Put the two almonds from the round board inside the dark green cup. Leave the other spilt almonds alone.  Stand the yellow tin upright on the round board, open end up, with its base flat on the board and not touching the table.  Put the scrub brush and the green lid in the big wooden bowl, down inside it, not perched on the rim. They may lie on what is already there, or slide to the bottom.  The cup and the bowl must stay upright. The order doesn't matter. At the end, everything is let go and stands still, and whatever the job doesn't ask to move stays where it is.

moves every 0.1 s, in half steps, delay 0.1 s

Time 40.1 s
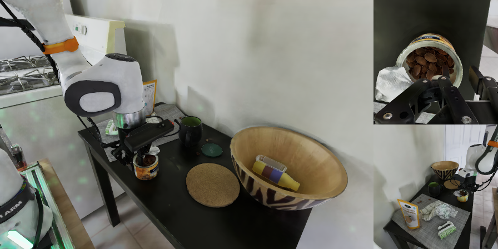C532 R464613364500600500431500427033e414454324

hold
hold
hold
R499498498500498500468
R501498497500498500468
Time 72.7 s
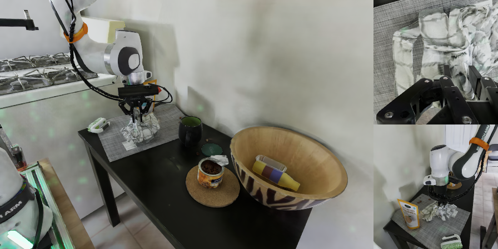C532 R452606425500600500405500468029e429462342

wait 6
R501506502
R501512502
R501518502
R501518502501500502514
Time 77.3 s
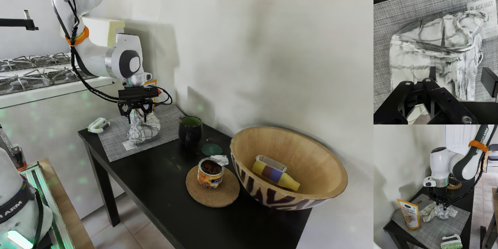C532 R452608426500600500405500468063e430463343

hold
hold
hold
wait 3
R499500498498500501510
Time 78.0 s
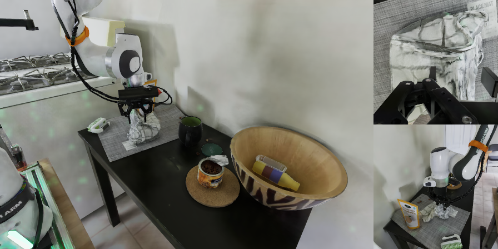C532 R452608426500600500405500468063e430463343

R499500498498500501510
R499500498498500501508
hold
hold
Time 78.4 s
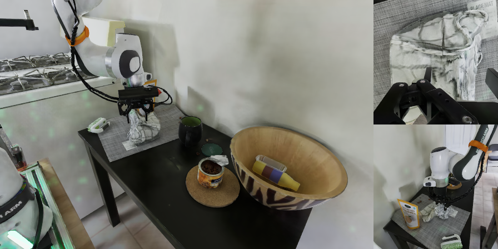C532 R452608426500600500405500468073e430463343

hold
hold
hold
hold
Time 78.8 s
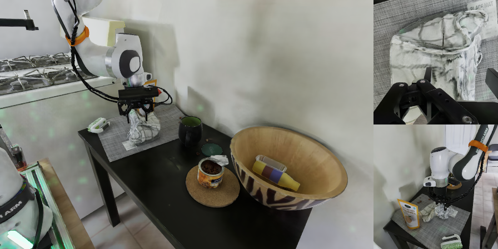C532 R452608426500600500405500468073e430463343

hold
hold
hold
hold
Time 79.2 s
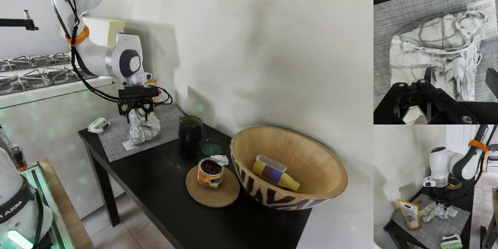C532 R452608426500600500405500468073e430463343

hold
R494456502
R490414502
R474378504
R460360502500500496500
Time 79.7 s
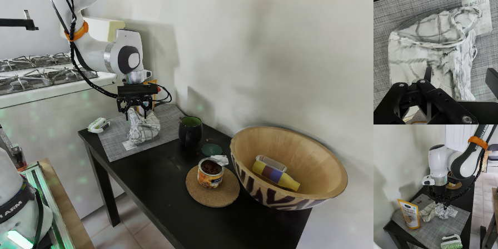C532 R450603427498600499405498469073e427461341

R441378498502510495516
R429404497501522493516
R434434493500526494514
R428462493500532494505
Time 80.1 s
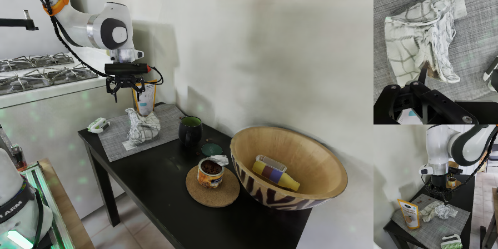C532 R441586430498600500403498474087e415456334

R420480496500536496500
R423490497501536497500
R419504499499538498500
R420514501499538498500
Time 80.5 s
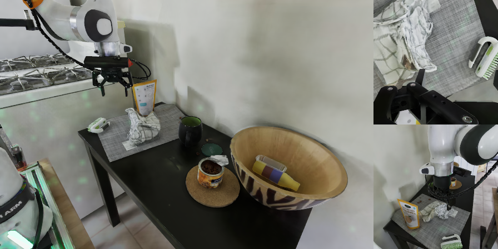C532 R429582432498600500401498489089e409455332

R427520502500536496500
R431536505500536496500
R435552510502538495500
R443560513503536497500
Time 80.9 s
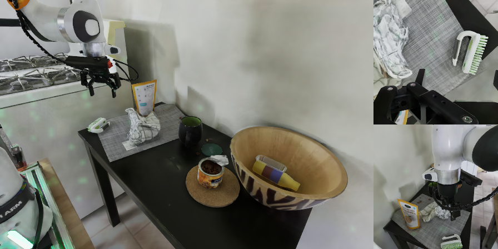C532 R416585432499600498400499508089e408455333

R452576515506530498500
R459586515506524498500
R465590515504518500500
R475572513504512500500
